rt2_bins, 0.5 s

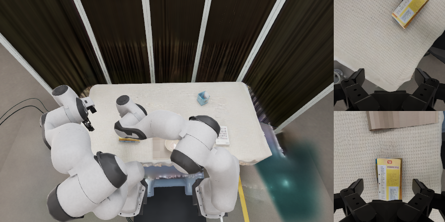R 352 246 163, 0 0 -100, -100 7 0, 85. L 315 485 284, 0 0 -100, -79 -61 0, 85. Camera -141 14 1206, 51 1 -86, 2 -100 0

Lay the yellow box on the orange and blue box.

1 128 128 128 128 128 128 0 128 128 128 128 128 128 0
